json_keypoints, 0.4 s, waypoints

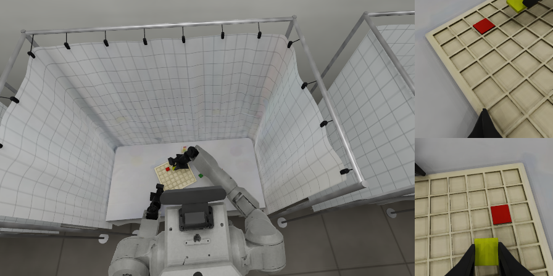R 484 154 48, -18 66 -73, 97 26 0, 22. L 358 239 19, 78 -13 -62, -24 -96 -11, 0. Camera 37 -30 1355, 44 -3 -90, -7 -100 0
{"right": {"points": [506.0, 75.1, 135.0, 463.7, 148.8, 47.6, 504.7, 159.9, 47.5]}, "left": {"points": [264.3, 254.1, 92.6, 355.1, 229.2, 17.5, 360.0, 248.5, 19.7]}}

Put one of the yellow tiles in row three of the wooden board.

{"right": {"points": [512.2, 98.6, 127.8, 467.7, 164.8, 36.4, 501.3, 177.8, 36.6]}}
